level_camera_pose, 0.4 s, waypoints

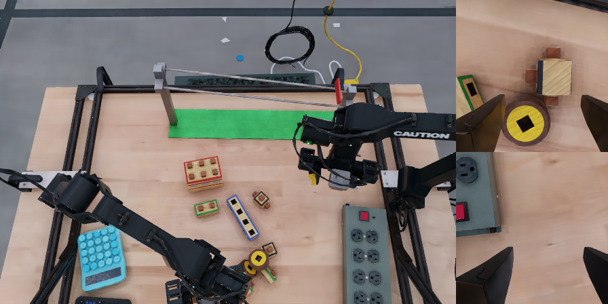R 242 893 315, -5 97 -25, -98 0 22, 56. L -57 964 52, 6 96 -26, -98 0 -22, 60. Camera 1023, -1 91 41, 100 1 0
R561723329495597475402500522056 L486741263506596474402500478060

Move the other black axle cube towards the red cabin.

L484741261505597475402500480060
